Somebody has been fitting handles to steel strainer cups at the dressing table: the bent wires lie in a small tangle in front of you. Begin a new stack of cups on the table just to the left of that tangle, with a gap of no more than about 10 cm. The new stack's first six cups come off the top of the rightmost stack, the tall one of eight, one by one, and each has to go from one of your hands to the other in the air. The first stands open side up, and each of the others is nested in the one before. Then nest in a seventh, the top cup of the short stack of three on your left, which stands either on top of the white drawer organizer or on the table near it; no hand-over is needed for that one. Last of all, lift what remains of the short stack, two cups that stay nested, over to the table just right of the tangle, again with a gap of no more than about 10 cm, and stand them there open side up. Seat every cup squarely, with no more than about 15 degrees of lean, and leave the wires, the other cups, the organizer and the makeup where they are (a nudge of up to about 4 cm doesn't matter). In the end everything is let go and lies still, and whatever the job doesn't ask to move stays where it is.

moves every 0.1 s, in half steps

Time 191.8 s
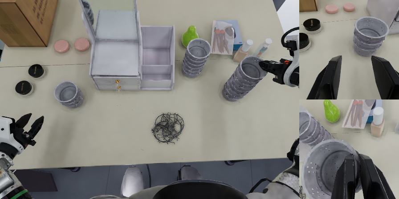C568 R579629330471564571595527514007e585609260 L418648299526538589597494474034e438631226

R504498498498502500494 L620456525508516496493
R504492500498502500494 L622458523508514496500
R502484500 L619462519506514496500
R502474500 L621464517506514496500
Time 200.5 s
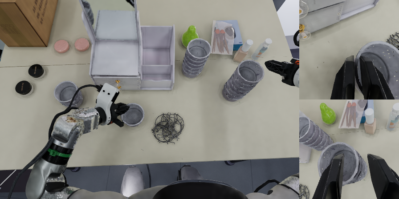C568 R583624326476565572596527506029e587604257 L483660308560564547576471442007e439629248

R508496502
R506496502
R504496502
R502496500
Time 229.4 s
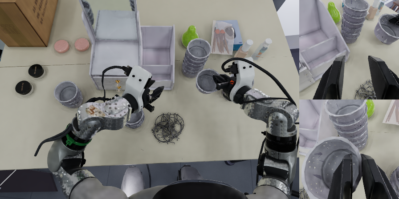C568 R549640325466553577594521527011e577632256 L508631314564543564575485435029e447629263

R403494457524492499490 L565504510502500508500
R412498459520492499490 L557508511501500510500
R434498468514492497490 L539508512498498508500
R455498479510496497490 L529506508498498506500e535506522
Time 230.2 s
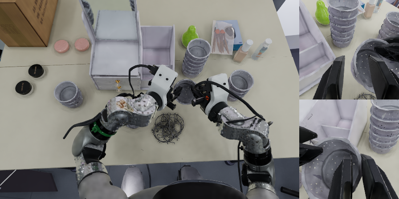C568 R531639317462543582592516535010e570641252 L522636317562546564575490435029e460632271

R496500498 L513526513
R496500498 L509520512
R496500498 L506510506
L506504504
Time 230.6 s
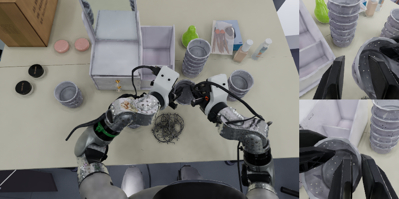C568 R530639316461543582592516535010e570642252 L523640319561546564576490435029e461634270

L504500500
hold
hold
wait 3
L502498500502502500471
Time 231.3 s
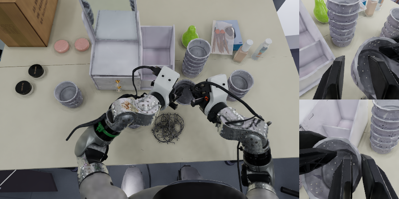C568 R530639316462543582592516535010e570642252 L524641319561546564575490435023e461634270

L502498502502500500471
L500498502502500500484
L500500500500500502490
L500500500500500502490
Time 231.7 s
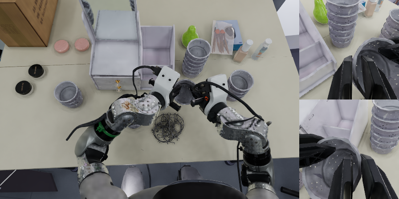C568 R530639316462542582592516535010e570642252 L524640319562546564575490435011e461634270

L500500500500500502490
hold
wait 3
R500502500500500500520
R500502500500500500520
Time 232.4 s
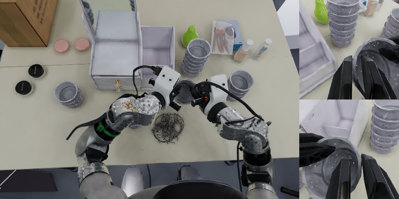C568 R530639316462543582592516535020e570642252 L524640319561546565576492435011e461634271

R500500500500500500515
hold
hold
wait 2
R504488494
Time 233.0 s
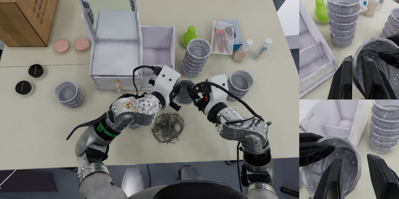C568 R531639316462543582592515535028e570641252 L524640319561546565576491435011e461634271

R509476489
R513456479
R518444473
R520448471502498504500 L475502487498502496490
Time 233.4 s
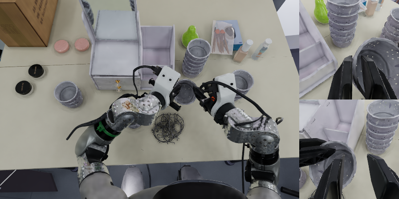C568 R534632313463543583593514534028e572639253 L523640319561546564575491435011e460634269

R522454473504500506500 L450502473496502492490
R551478489507508510500 L419502455491506490490
R580496501509516514500e527510444 L411498441487510489490
R603512520501518510500e531498450 L400500436480512495490
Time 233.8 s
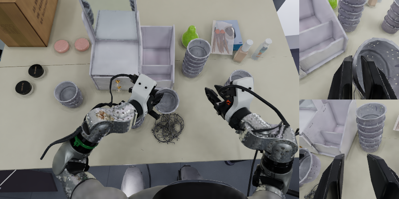C568 R543630311464539585593518531028e577638249 L508643312564549559574483435011e447632260

R616512537492520504500 L400496436474514499490
R615516546480518505500 L419500443470514504490
R617528545474516503500 L433504454470512506490
R615530544470514504500 L452504471476508505490
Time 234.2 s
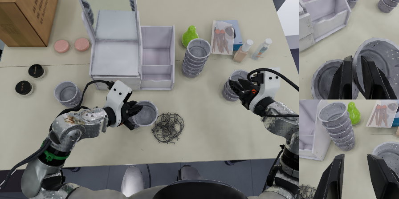C568 R559633318471546584595522521028e582633247 L495643303566558547570475433011e438624251

R617534543468516504500 L463508480480504507490
R602536538468514504500 L479508489488502503490
R596536533472512502500e516430527 L488506495494500502490
R573528524480510501500 L492504498
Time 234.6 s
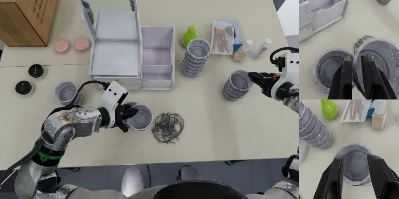C568 R577637325475559576596526511028e587621253 L492643300567562540567471432011e437621250

R557526515484508501500 L490506501
R528514506492504502500 L490506501
R520506501496504500500 L490506503
R508498500 L492504500
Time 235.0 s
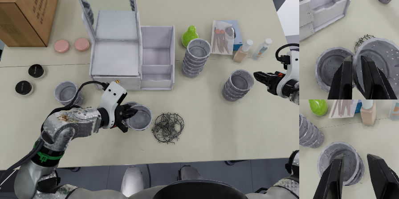C568 R583641327477565572596528506028e587616255 L491644300566563540568471433011e437621250

R508494502 L494504502
R506492502 L496502500
R508492502
R504492504
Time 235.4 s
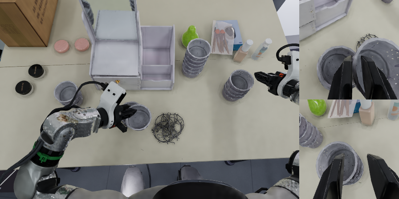C568 R584641327477565573596527505028e587616255 L490644300566564540569472433010e436621249

R502494502
R502496502
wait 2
R496510504500500498509 L489504517498500500490
R492522506500500500509 L476508531
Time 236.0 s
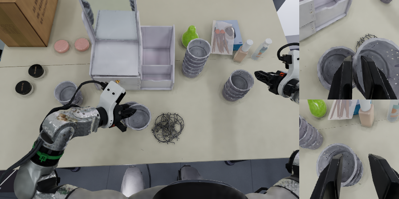C568 R584641328477564573596527505034e587616255 L489644301566563540568471433010e437621250

R490532509500500498505 L464514544496500504490
R488534507 L466518540494500504490
R490528507 L474516530496500504490
R492526504 L485522515
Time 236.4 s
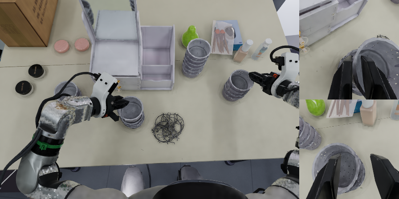C568 R582645329478564574596527505037e586619256 L484646308565566539569470434010e437620253

R492528504 L496524504
R492528502 L500524502
R496520502 L504516500
R496518500 L506510502
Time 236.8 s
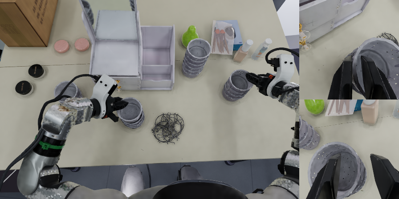C568 R581648330478564574596527506037e585620256 L483650308564566539570470435010e437621252

R496520500 L506512502
R492522502 L506516500
R494522502 L504518500
R494520500 L504514500
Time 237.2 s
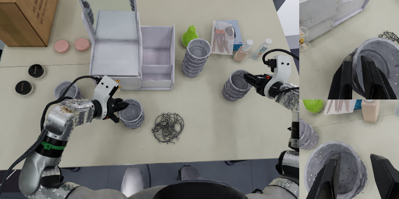C568 R581650330478564574596527505037e584622256 L483652308564566539570471435010e438623252

R496516498 L504508500
R496512498 L502504500
R496508498
R496508498
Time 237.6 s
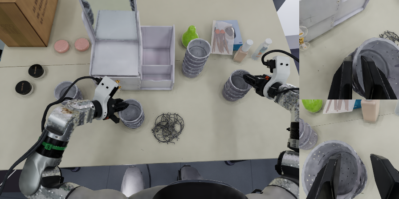C568 R581651331478564574596527505037e584622256 L484653308565565539569471434010e438623251

R496508498
R496508498
R498506498
R498504498
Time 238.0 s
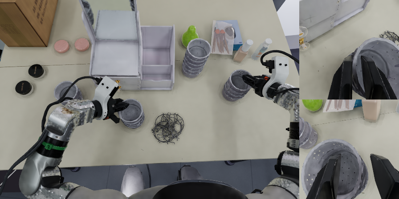C568 R580652330478564573596527505037e584622256 L484653308565565539569471434010e438623251

hold
hold
hold
hold
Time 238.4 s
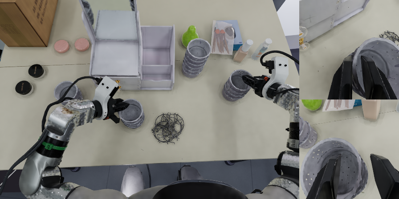C568 R580652330478565573596527505037e584622256 L484653308565565539569471434010e438623251

R500500500500500500463 L502500500498500500520
R500500502500500502463 L502500500498500500520
R500498502500500502477 L500500500498500500515
R500500500500500500490 L498496504
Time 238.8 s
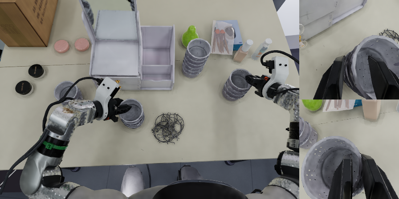C568 R580652330478564573596527505010e584622256 L484654307565566538569470434029e438623252

R500500500500500500490 L498494504
R500500500500500500490 L500496504
L500496502
L494484502
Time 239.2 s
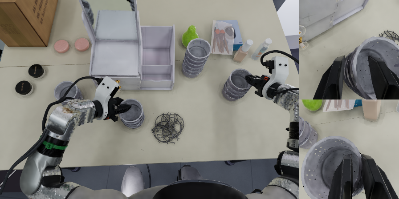C568 R580652330478564573596527505010e584622256 L484654308565566538569470434029e438623252

L490472501
R500496500 L484454501
R500490500 L482444499
R500480500 L484450499
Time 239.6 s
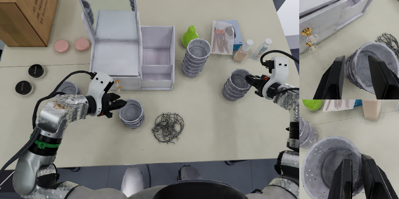C568 R580652330478565573596527505010e584622256 L481646309564566539570472434029e437618252

R500472500 L490462497
R500458502 L514468501506498494500
R498448502 L532464504514496491500
R496446500 L550466507519494489500
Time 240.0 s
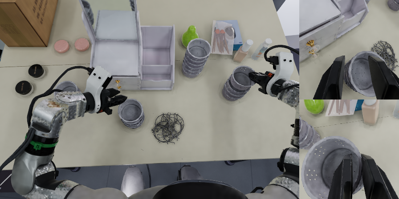C568 R581646330479566572596526505010e584620257 L483639310565562544570474434029e437618253

R492446498 L558472505519494489500
R455456491510494501490 L562476506519494489500
R423466480516488499490 L564478506522494491500
R394474474522484499490 L569478508522494493500
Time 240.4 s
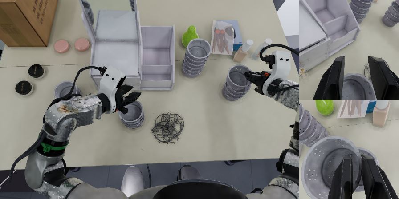C568 R575642328478564573597525507010e584621256 L492636312566553553572477434029e440623255

R384476473524482499490 L573480508520496493500
R388480470524484499490 L575488508514496497500
R390482470524484497490 L575494508512496499500
R390486470524482497490e473542486 L575498508508496504500
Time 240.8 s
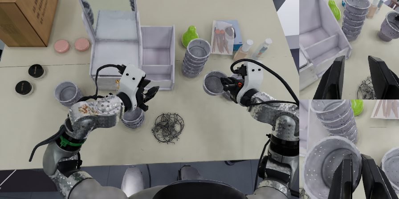C568 R553640323470554579595521521010e578634254 L506631315565544562574484434029e447628263

R390490470524482497490e471538488 L573504508506498506500
R392494470520484499490 L568508504502500508500
R398496472518484499490 L558514507499498510500
R431498480514490497490 L542514506498498508500
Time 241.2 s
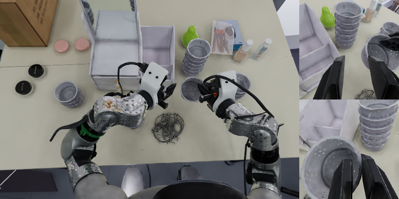C568 R535639318462545581593518533010e572640253 L517631316563544564575489434029e455629270

R453500487510494495490 L532512502498498506500e537510518
R475500491506498498490 L522522505e528518506
R488500495 L521532509
R496500498 L513538515
